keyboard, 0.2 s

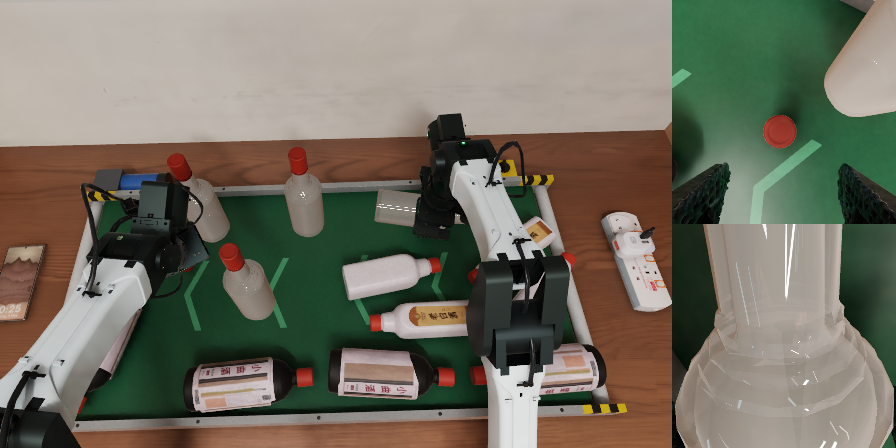R 163 776 445, -10 98 19, -17 17 -97, 95. L -298 701 328, -26 86 44, 87 1 49, 61. Camera 843, -2 88 48, 100 2 0

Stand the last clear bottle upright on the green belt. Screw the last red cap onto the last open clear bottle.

L> f6 k1 x1
